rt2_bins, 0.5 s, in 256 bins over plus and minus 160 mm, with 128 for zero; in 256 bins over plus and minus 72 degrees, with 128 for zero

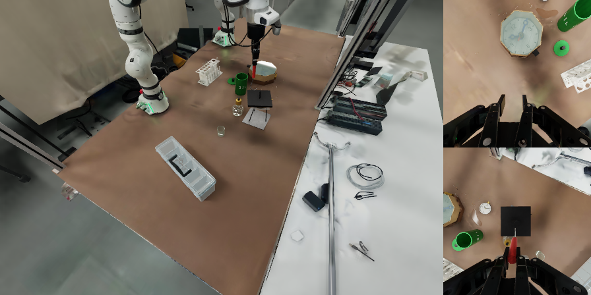R 584 -326 390, 8 4 -100, 45 -89 0, 16. L 338 294 341, 0 -2 -100, -55 -84 2, 36. Camera 852 -1125 857, -29 49 -82, 88 48 -2

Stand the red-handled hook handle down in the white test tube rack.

0 84 183 143 170 125 131 255 139 92 145 81 131 129 151
